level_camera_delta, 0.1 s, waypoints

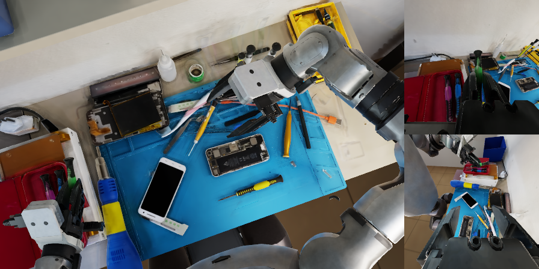R 32 628 139, -71 57 -41, -47 3 88, 59. L -216 708 37, 2 43 90, 99 -13 4, 12. Camera 867, 0 99 17, 100 0 0

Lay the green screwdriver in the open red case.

R505494504500500501501 L471509491489489497488
